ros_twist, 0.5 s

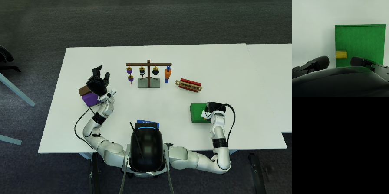R 242 -343 97, -1 23 -97, 100 -2 -1, 36, tips -30 64 129, -30 107 124, -56 44 53. L 402 207 310, 95 -31 5, 6 33 94, 47, tips 27 55 123, 31 114 125, 53 41 49. Camera -126 -10 995, 48 1 -88, 0 -100 -2

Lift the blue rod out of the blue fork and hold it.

right_twist: {linear: {x: 0.085, y: 0.059, z: 0.042}, angular: {x: 0.60, y: -0.17, z: -0.04}}
right_gripper: {position: 0.034}
right_thumb: {thumb_x: 0.000, thumb_y: 0.000, thumb_z: 0.000}
right_index: {index_x: 0.000, index_y: 0.000, index_z: 0.000}
right_middle: {middle_x: 0.000, middle_y: 0.000, middle_z: 0.000}
left_twist: {linear: {x: 0.000, y: 0.000, z: 0.000}, angular: {x: 0.00, y: 0.00, z: 0.00}}
left_gripper: {position: 0.045}
left_thumb: {thumb_x: 0.000, thumb_y: 0.000, thumb_z: 0.000}
left_index: {index_x: 0.000, index_y: 0.000, index_z: 0.000}
left_middle: {middle_x: 0.000, middle_y: 0.000, middle_z: 0.000}
